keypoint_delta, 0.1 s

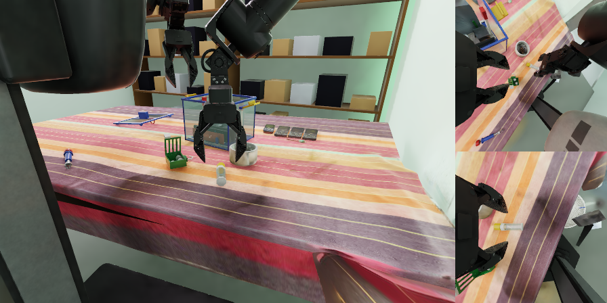R -20 269 584, 0 100 -3, -100 0 -5, 80. L -138 81 746, 13 87 -47, -95 -3 -32, 40. Camera 321, 0 38 93, 100 0 0

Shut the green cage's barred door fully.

R500500500504500500496500500 L464575511522477468528474477
